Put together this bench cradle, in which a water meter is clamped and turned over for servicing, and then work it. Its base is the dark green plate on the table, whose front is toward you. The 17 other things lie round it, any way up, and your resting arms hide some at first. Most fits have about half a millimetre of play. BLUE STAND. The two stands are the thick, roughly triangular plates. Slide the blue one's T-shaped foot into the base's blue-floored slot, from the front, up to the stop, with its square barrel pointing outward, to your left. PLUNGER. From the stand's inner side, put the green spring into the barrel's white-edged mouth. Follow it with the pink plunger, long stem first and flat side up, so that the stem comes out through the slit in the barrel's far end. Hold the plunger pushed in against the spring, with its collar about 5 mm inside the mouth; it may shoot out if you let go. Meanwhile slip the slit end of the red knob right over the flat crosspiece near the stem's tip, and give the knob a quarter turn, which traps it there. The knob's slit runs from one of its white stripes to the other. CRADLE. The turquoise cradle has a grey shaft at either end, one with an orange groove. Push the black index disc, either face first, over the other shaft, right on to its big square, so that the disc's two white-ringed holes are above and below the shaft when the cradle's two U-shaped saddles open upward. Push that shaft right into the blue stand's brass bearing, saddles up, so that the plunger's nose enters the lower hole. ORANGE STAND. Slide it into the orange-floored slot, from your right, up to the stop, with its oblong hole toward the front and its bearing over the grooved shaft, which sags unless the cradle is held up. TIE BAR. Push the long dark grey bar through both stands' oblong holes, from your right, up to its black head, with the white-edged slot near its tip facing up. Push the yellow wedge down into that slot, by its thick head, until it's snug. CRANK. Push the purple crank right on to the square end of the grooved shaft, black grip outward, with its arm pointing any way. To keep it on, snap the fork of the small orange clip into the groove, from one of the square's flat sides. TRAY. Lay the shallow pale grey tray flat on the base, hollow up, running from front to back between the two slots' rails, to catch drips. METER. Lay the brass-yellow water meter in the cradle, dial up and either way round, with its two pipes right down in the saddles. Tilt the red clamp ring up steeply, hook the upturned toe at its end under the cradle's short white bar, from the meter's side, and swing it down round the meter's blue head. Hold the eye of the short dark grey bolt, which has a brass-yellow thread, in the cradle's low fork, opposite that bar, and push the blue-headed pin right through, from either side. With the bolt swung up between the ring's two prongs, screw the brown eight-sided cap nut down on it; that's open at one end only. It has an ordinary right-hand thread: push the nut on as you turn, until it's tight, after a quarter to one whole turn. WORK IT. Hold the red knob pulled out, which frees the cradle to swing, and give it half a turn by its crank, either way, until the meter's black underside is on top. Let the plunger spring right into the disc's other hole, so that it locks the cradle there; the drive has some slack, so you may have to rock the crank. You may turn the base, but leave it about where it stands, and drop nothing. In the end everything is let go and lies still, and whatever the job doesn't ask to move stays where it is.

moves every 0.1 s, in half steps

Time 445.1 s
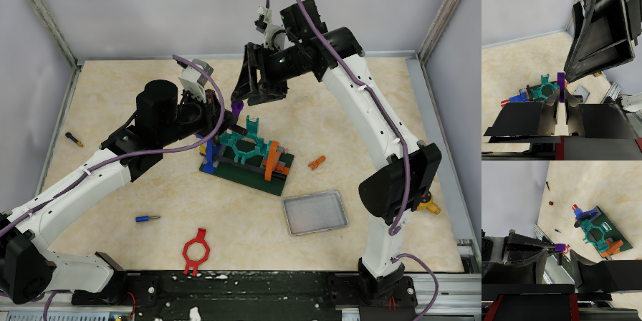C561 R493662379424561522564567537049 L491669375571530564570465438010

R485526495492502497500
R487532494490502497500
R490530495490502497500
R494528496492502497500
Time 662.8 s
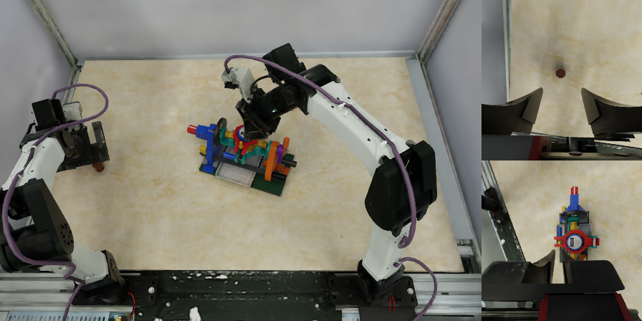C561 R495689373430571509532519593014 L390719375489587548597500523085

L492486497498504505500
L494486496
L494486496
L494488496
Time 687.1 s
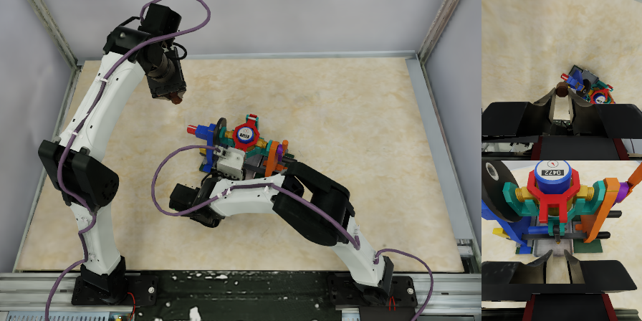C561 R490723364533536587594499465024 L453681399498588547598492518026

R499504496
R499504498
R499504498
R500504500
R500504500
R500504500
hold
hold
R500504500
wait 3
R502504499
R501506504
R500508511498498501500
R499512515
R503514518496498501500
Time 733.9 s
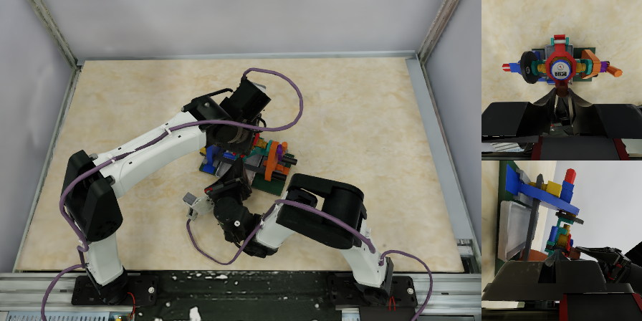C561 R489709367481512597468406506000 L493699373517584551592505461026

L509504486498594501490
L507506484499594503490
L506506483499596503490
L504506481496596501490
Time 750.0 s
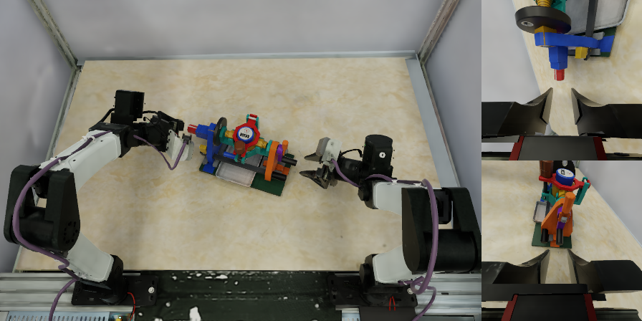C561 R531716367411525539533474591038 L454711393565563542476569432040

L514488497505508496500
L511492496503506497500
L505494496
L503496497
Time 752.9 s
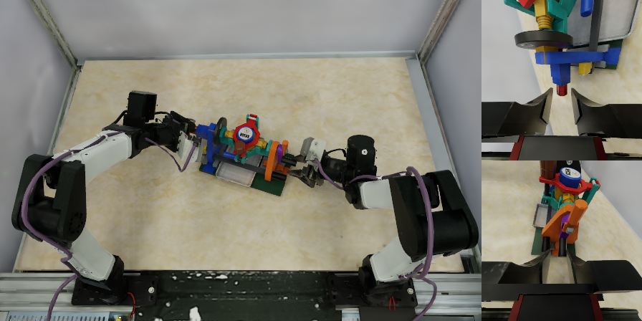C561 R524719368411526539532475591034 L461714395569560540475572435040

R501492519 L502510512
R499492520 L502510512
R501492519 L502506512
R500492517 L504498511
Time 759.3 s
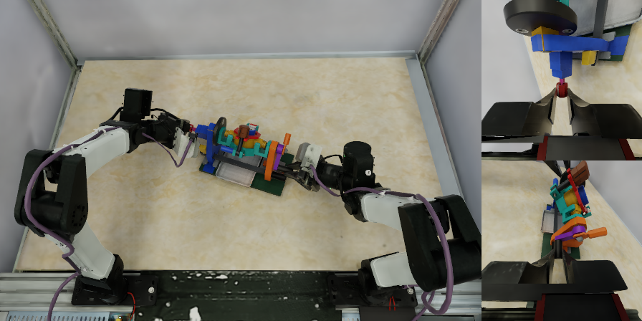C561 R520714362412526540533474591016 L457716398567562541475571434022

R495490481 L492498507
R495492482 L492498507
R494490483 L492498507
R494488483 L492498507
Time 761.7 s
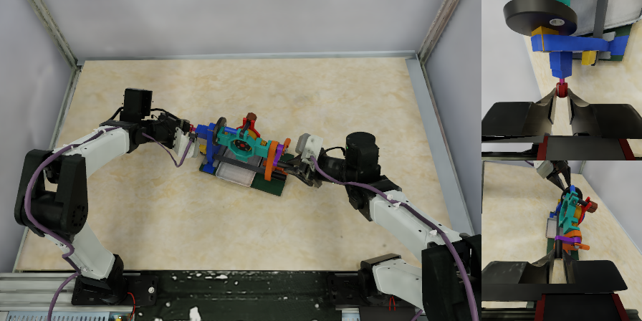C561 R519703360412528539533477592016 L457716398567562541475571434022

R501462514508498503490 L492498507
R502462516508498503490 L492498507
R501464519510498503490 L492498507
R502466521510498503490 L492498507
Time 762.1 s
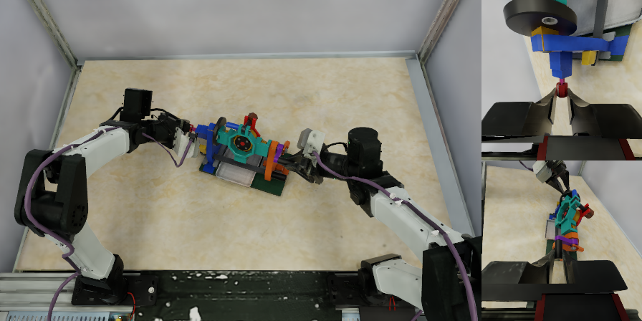C561 R520700361412527538533477592016 L457716398567562541475571434022

R502470523510498503490 L492498507
R503470525510498503490 L492498507
R504472526511498500490 L492498507
R505472528513500499490 L492498507
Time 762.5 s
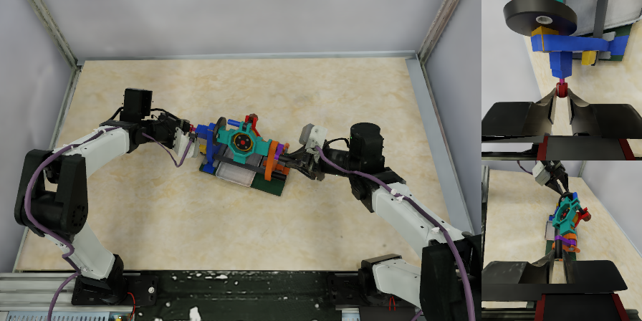C561 R520698362411527537532479592016 L457716398567562541475571434022

R506472532514500499490 L492498507
R500500500500500500490 L492498507
R500500500 L492498507
L492498507
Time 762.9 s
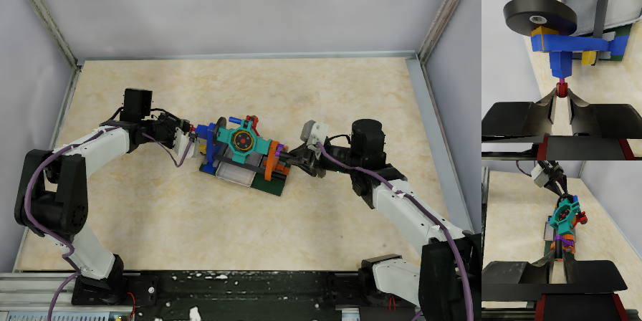C561 R521697363411527537532479592016 L457716398567562541475571434022

L492498507
L492498507
L492498507
L492498507
L492498507
L492498507
L492498507
L492498507
L492498507
L492498507
L492498507
R500496504506502500490 L492498507
R499492509513504499490 L492498507
R500490511514506499490 L492498507
R501490513514506499490 L492498507
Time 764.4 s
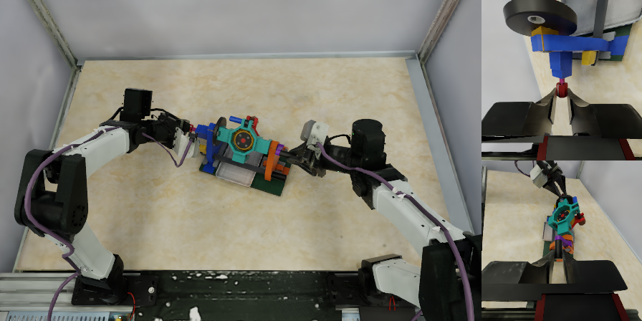C561 R521696363412526539533477592016 L457716398567562541475571434022

R500492511513504499490 L492498507
R501492513509500501490 L492498507
R504492516507500502490 L492498507
R505490519507500502490 L492498507
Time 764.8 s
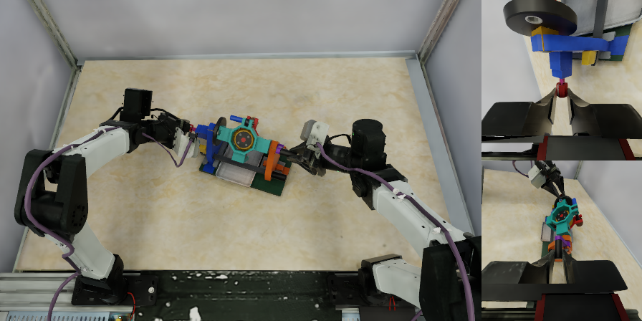C561 R521696364412526540534476591016 L457716398567562541475571434022

R505488524509498501490 L492498507
R504488526508498499490 L492498507
R506486532510500498490 L492498507
R500500500500500500490 L492498507
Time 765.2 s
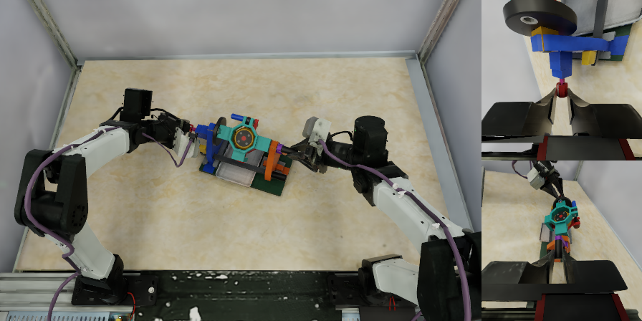C561 R522695366411525539533476591016 L457716398567562541475571434022

R500500500 L492498507
R499502496 L492498507
L492498507
L492498507
L492498507
L492498507
L492498507
L492498507
L492498507
L492498507
L492498507
L492498507
L492498507
R500498504504502499490 L492498507
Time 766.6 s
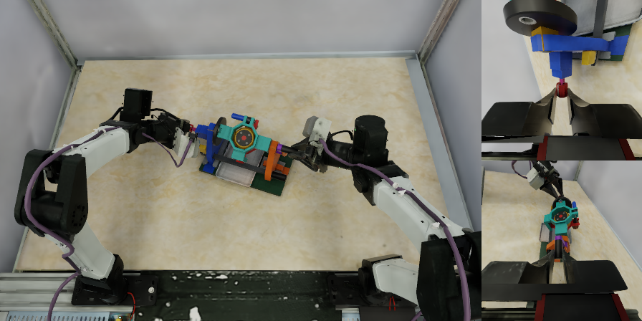C561 R522695366411525539533476591016 L457716398567562541475571434022

R500496511507502497490 L492498507
R499494515510502498490 L492498507
R503494520508502499490 L492498507
R506492526508502499490 L492498507
R506492526507502497490 L492498507
R505492528507500497490 L492498507
R505494528506500498490 L492498507
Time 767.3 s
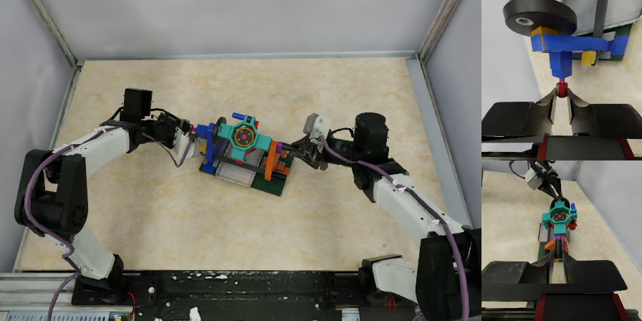C561 R522694367412525539534475591016 L457716398567562541475571434022

R505496530 L492498507
R503498525 L492498507
R499500515 L492498507
R499500509 L492498507
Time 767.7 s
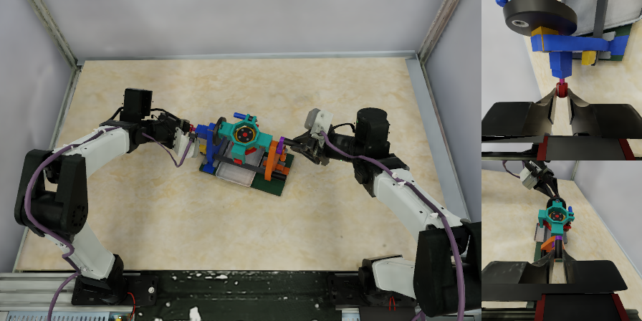C561 R523694370412525541534474590016 L457716398567562541475571434022

R498502507 L492498507
R498502507 L492498507
R497502508 L492498507
R498500507 L492498507
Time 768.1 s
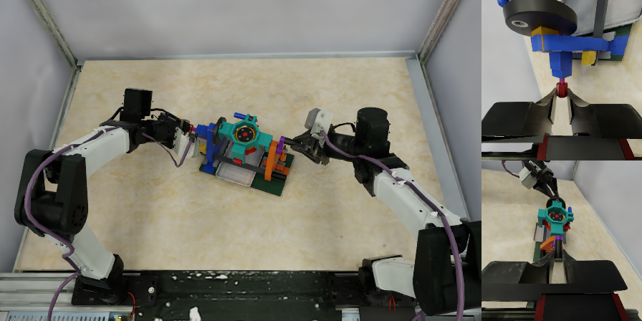C561 R524694370412525541534474590016 L457716398567562541475571434022

R498502505 L492498507
L492498507
L492498507
L492498507
L492498507
R496500500 L492498507
R493498498501498502490 L492498507
R493498498 L492498507
R495498498 L492498507
R495498498 L492498507
R495498498 L492498507
R495498498 L492498507
R495498498 L492498507
R495498498 L501498504
R495498498 L508498499502498499490
R497498503 L512498498
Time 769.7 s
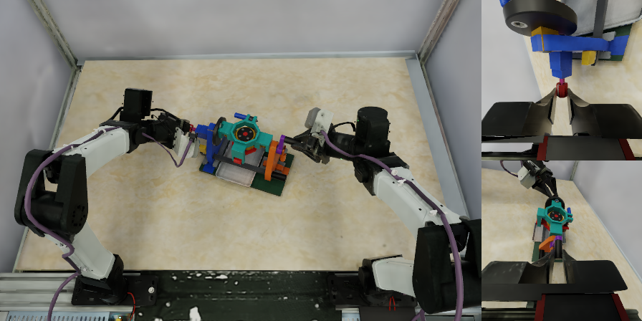C561 R524694371412525541534473590016 L457716398567562541475571434022

R499498509 L518496495
R498498505 L521496494501500497490
R496498500 L527496492
R491498488 L530494488
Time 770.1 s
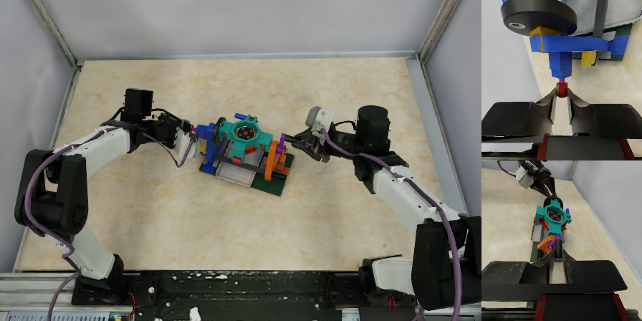C561 R524694372413525542535473590016 L457716398566563542475570433022

R489498483 L535494486
R488498481 L535496484500504496490
R487498477 L534496487502504493490
R491498482 L529496487502504493490
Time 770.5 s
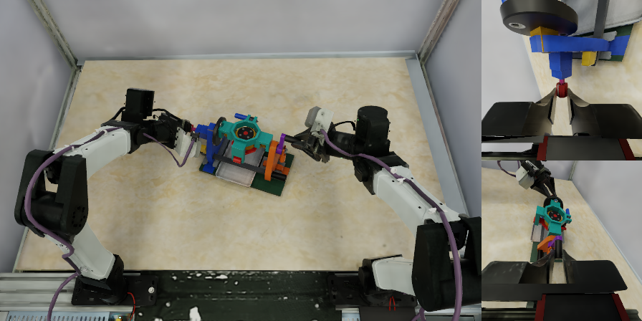C561 R524694372413525542535472589016 L457716398565563542475570433022

R494498490 L532496488502506493490
R495498491 L532496488502506493490
R495498491 L533496485502506493490
R495498491 L534494487502506493490
R495498491 L534496487502506493490
R495498491 L534496487502506493490
R495498491 L534496487502506493490
R495498491 L534494487502506493490
R495498491 L532494488502506493490
R495498491 L531496486502506493490
R495498491 L534494487502506493490
R495498491 L534496487502506493490
R495500493 L534496487502506493490
R494500496 L533496485502506493490
R494500496 L534494487502506493490
R493500494 L534494487502506493490
R492500490 L531496486502506493490
R490500485 L531496486502506493490
R489500478 L533496485502506493490
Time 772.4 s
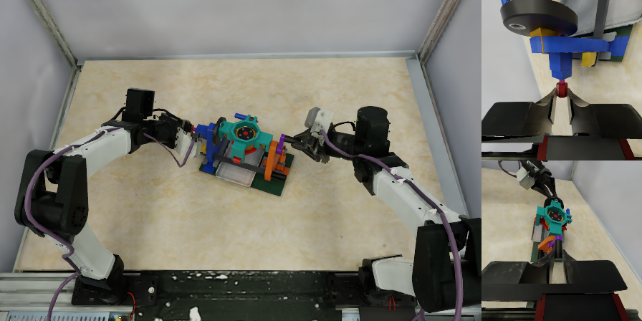C561 R524694371413525542535472590016 L457716398565563542475570433022

R488500475 L534494487502506493490
R488502475 L534496487502506493490
R487504477 L532494488502506493490
R488504481 L533496485502506493490
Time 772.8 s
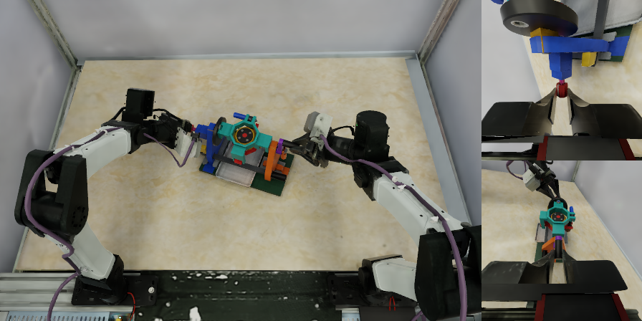C561 R522694368412524540534473590016 L457716398565563542475570433022

R489504483 L534496487502506493490
R496502495 L534494487502506493490
R500500506 L534494487502506493490
R502498510 L532496488502506493490
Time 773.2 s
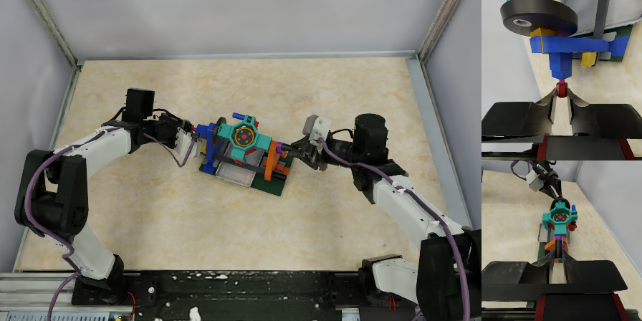C561 R522694367411524539533474591016 L457716398565563542475570433022

R504496516 L533496485502506493490
R506496521 L533496485502506493490
R506494521 L533496485502506493490
R505496519 L534494487502506493490
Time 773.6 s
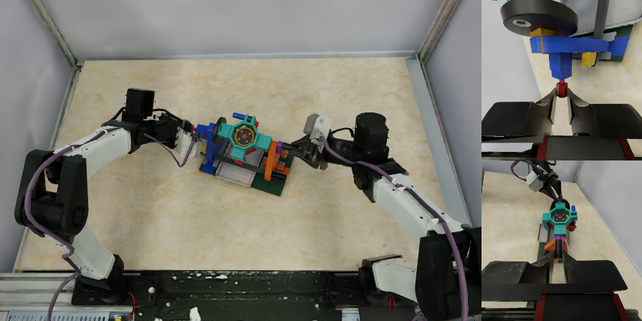C561 R522694367411524539533475591016 L457716398565563542475570433022

R505496518 L534496487502506493490
R505496518 L534494487502506493490
R505496518 L532494488502506493490
R505496518 L532494488502506493490
R505496518 L534494487502506493490
R505496518 L534494487502506493490
R505496518 L533494485502506493490
R507496523 L533494485502506493490
R509496529505504496490 L531496486502506493490
R511496534505504496490 L532496488502506493490
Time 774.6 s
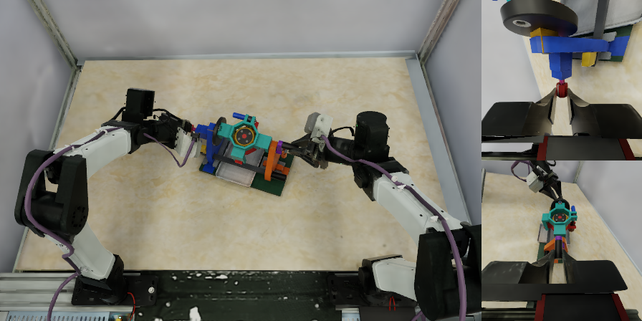C561 R522694368411524538533475591016 L457716398565563542475570433022

R512498536505504496490 L534494487502506493490
R512500536505504496490 L534494487502506493490
R512500536505504496490 L533494485502506493490
R511502534505504496490 L528494489502504493490
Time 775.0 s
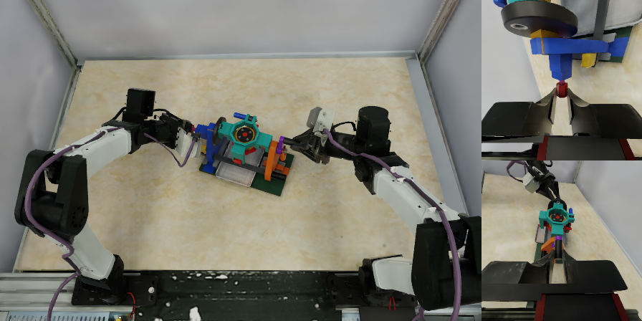C561 R523694371410523538533476591016 L458716398565564542476570433022

R511504534506504493490 L526496490502504493490
R509506529504506494490 L526496490502506493490
R508506525504506494490 L526496490502506493490
R503506514502506495490 L526494490502506493490
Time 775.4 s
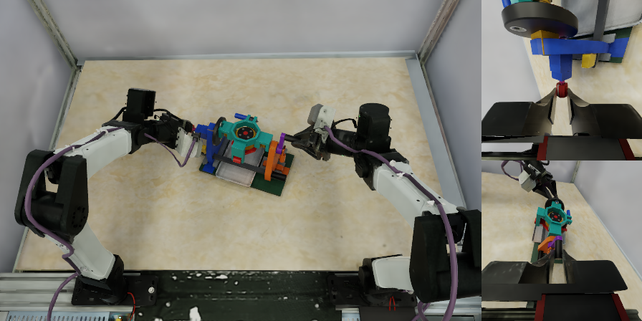C561 R524694373411523539533475591016 L458716397565564542476570432022

R500504506500506496490 L526494490502506493490
R499504503500506496490 L526496490502506493490
R497502497502506495490 L526496490502506493490
R495500493502506495490 L525496488502506493490
R493500488502504495490 L525496488502506493490
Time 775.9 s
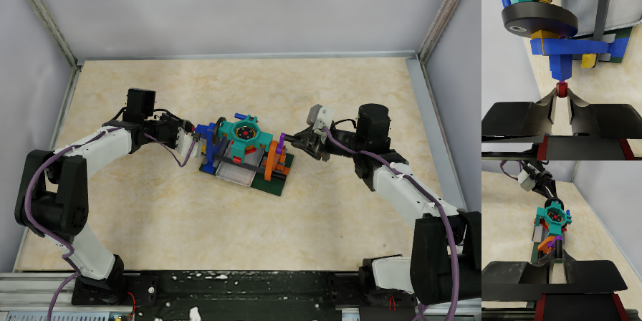C561 R524694372411524540534474591016 L458716397565564542476570432022

R494502485 L526496490502506493490
R494502483 L526494490502506493490
R493504481 L526496490502506493490
R493506481 L526496490502506493490
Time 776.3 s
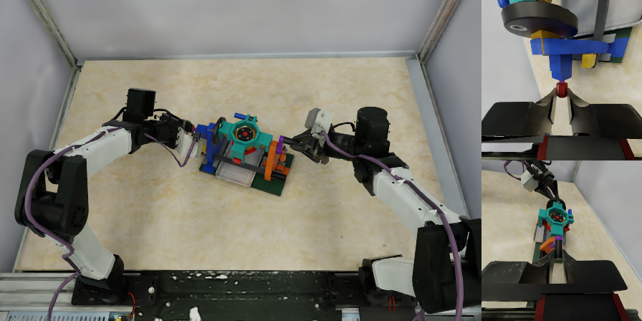C561 R523693370411524540533473590016 L458716397565564542476570432022

R493506481 L525496488502506493490
R493506481 L526496490502506493490
R497504493 L524496491502506495490
R501502504 L525496488502506493490
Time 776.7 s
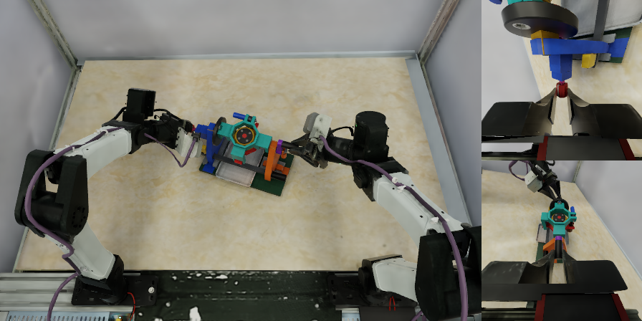C561 R522694368411524539533473591016 L458716397565564542476570432022

R503502507 L526494490502506493490
R505500513 L525496488502506493490
R505500519 L526496490502506493490
R508500525 L526496490502506493490
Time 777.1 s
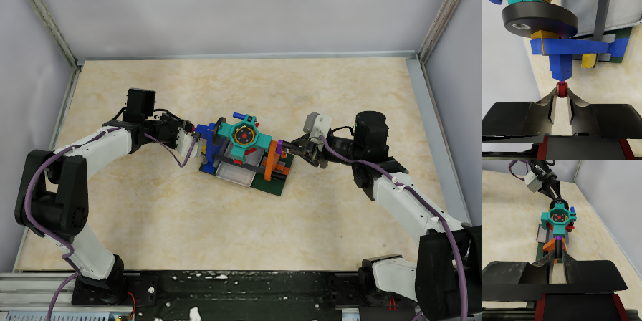C561 R522694368411524539533474591016 L458716397565564542476570432022

R511500528 L524494491502506493490
R509500524 L524496489502506493490
R506502521 L524496489502506493490
R505502518 L524496489502506495490
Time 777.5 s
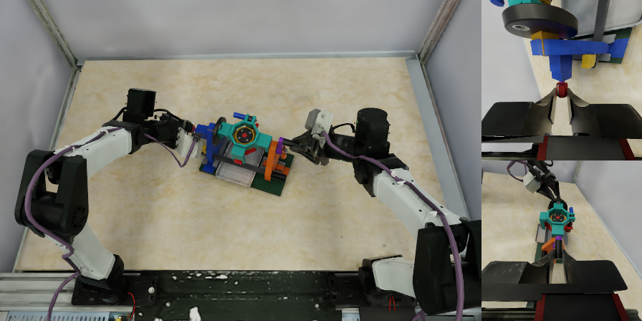C561 R523694369411524539533475591016 L458716397565563542476570433022

R505502518503504497490 L524496491502506495490
R505502518503504497490 L522496489502506495490
R505502518503504497490 L522496491502506493490
R505502518503504497490 L522496491502506493490
R504502516503504497490 L522496489502506495490
R504500516503504497490 L522496489502506495490
R503502507501502497490 L516498492500504496490
R500502500500500500490 L509500495501502497490
R500502500500500500517 L501500497500500500490
R500502500500500500517 L496500501
R518502480497496499516 L501500502500500500520
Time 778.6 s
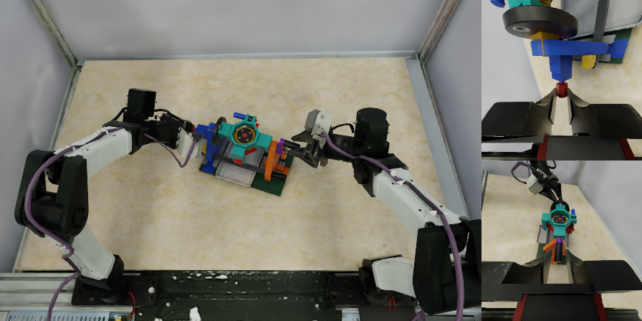C561 R522693368409523536530475592031 L458716397565563542476570433022

R540504470497496497500 L500500500500500500520
R545504472 L500500500500500500520
R550494481500504496500 L504492481496508495500
R547492488503506497500 L504488466493512494500
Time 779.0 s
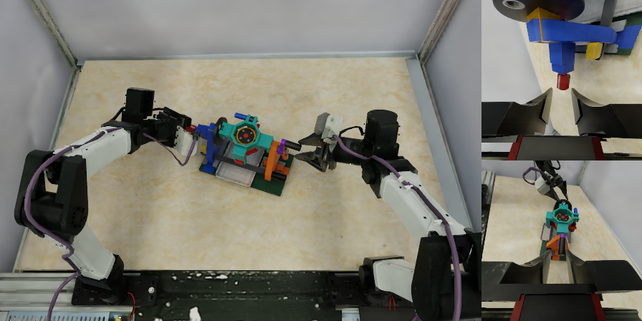C561 R526692365409522534529477593032 L454716400560565547476570433041

R548492496503510497500 L503484458491514493500
R543490500503510497500 L507482452491516493500
R528492500502508495500 L512478453492516490500
R520496501502506495500 L517480455492516490500
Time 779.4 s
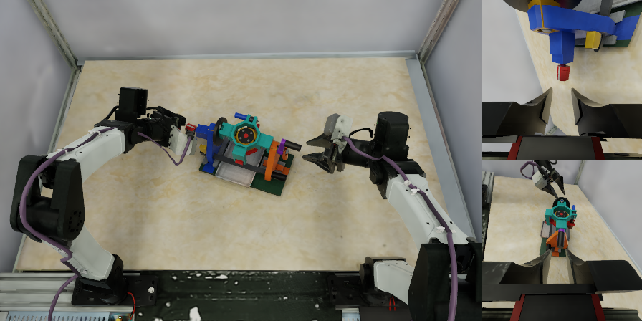C561 R530692364409522536531477592032 L451714399558566548476570433041

R517494504502506495500 L518482457491516488500
R516492507505506496500 L518484459491516488500
R516492509505506496500 L519482460493516488500
R514490509505506496500 L519480460493516488500
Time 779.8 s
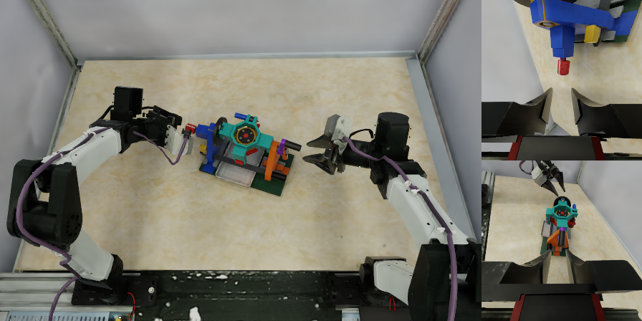C561 R531692364409523536531478592032 L449712398557566549476570433041

R514492508505506496500 L523482461493516488500
R509490507505504496500 L528486461492516486500
R505492509505504496500 L531490464492518486500
R505496507 L533494464492518486500
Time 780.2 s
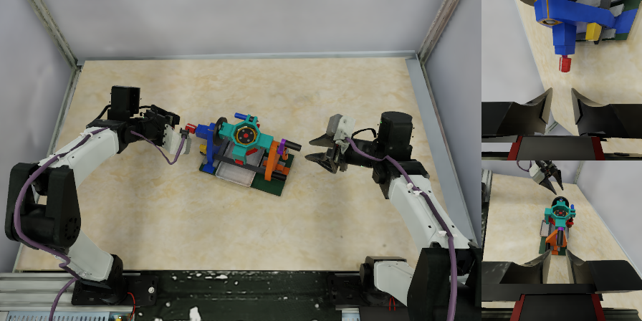C561 R532691364410523537531475592032 L448711398557565550476571433041

R502502506 L531494464492518486500
R501504504 L533494464491516488500
R501502504 L530496467493516488500
L526498473494512490500
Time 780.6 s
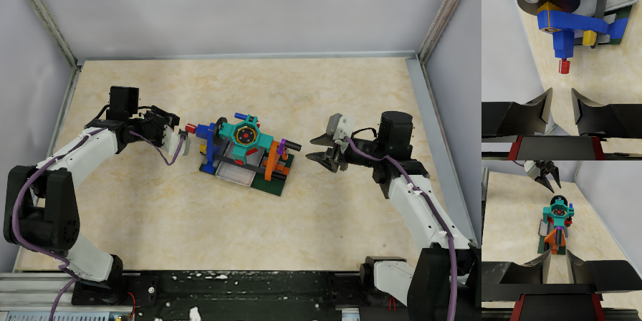C561 R532691365411524538533475591032 L449710396560565547476571433041

L520502479495510491500
L514506486495506493500
L508506493497504497500
L506504498
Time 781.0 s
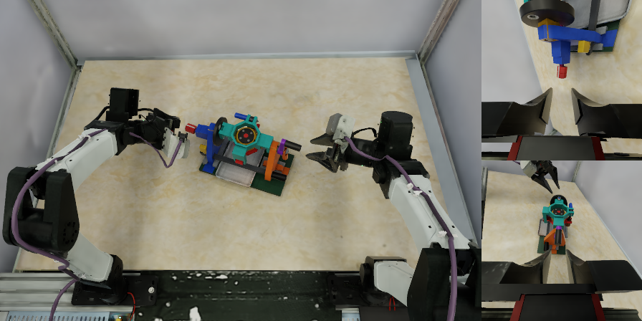C561 R532691365411524539533475591032 L451710394564563543476570433041

hold
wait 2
R487502510501502502500
R477504518503504501500
R476506520503506501500
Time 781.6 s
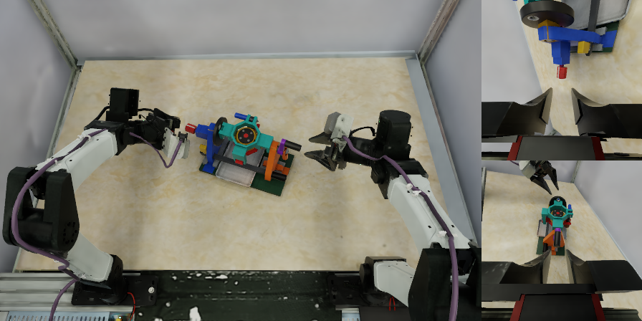C561 R531690366411523539533473590032 L451710393564563543476570433041

R475514518
R480520514
R482526509
R484528504494502500500 L497502503
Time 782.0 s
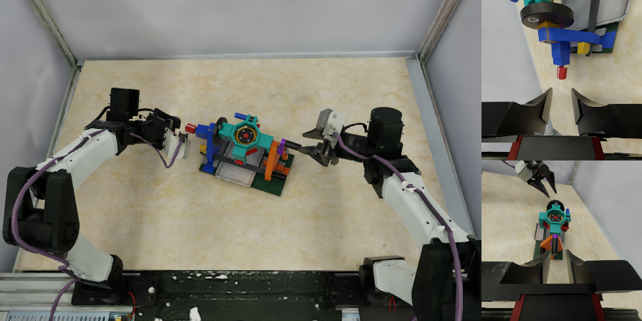C561 R527689368411522541534471589032 L452710393565563543476570433041

R487532499494500500500 L497500503
R485534495492498501500 L497500503
R483534494492498501500
R482532492492498501500
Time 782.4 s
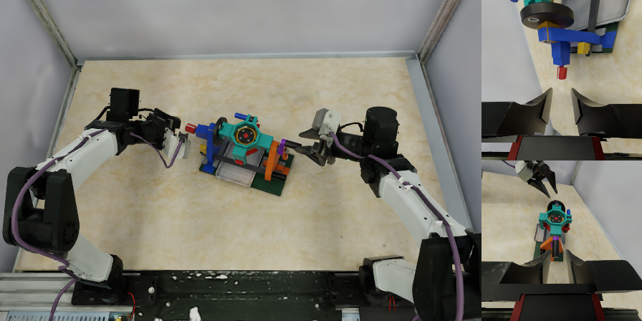C561 R526690369411522540533472590032 L452710393565563543476570433041

R488532492491500499500
R493530492493500498500
R497530493494502500500
R497528493494500500500
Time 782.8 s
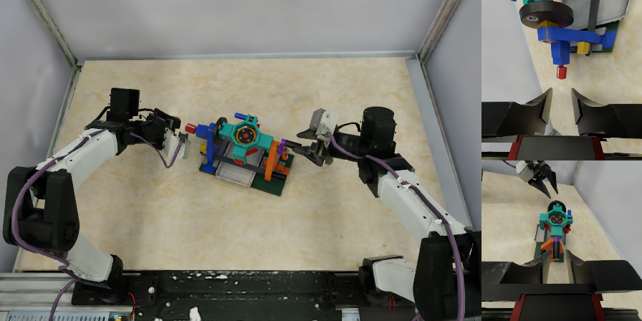C561 R525691369411523539533472590032 L451710393564564543476570433041

R497528493494500500500
R497528493492500501500
R497524493494500500500
R499516496
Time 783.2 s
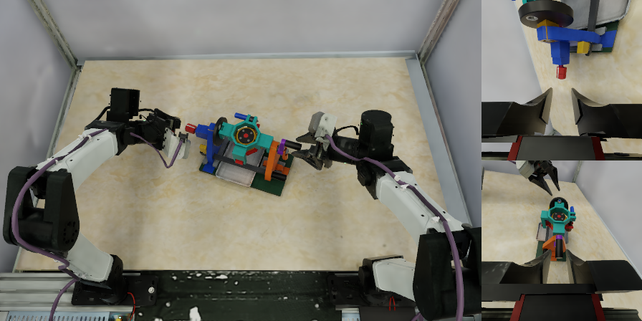C561 R524694368411524539532474591032 L451710393564564543476570432041

hold
hold
hold
R503500503
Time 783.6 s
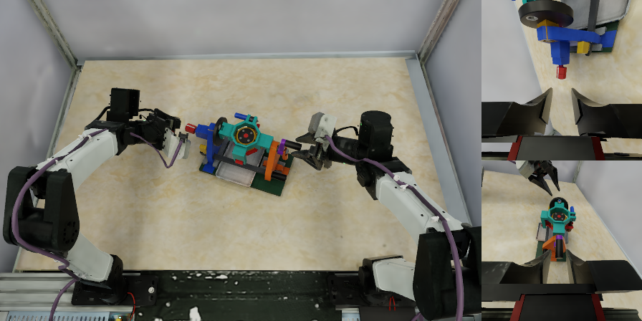C561 R524694368411524539533474591032 L451710393564564543476570432041

R504498505
R505498507
R505496509
R506494510
